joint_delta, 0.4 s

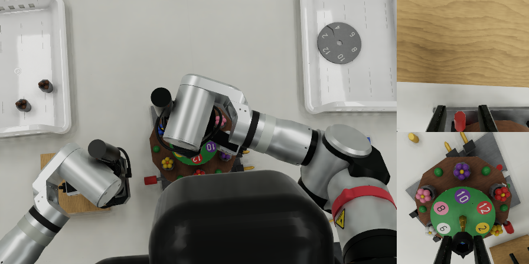R joints -66 -19 54 -85 -45 95 94, 319 10 163, -1 0 -100, -91 43 0, 25. L joints -20 39 -30 -111 35 84 -47, 234 185 88, 1 -10 -99, 100 9 0, 37. Camera 134 10 1181, 18 -1 -98, -7 -100 0

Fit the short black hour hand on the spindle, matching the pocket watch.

R501503508514502485497476 L501500500500500500500501
